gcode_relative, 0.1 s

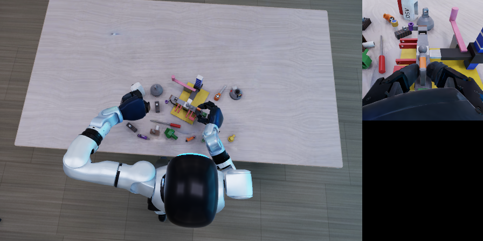R 296 -39 72, 40 77 -49, 89 -46 0, 8, tips -15 84 124, -14 98 123, -51 51 53. L 295 213 187, 71 17 -68, 4 -98 -20, 26, tips 2 66 126, 3 98 131, 43 43 56. Camera 31 27 996, 23 1 -97, 3 -100 0

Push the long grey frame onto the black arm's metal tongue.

T1 G91 G1 X0.7 Y-0.2 Z-0.1 A0.0 B0.0 C0.0 S0.0
T2 G91 G1 X0.0 Y0.0 Z0.0 A0.0 B0.0 C0.0 S32.0
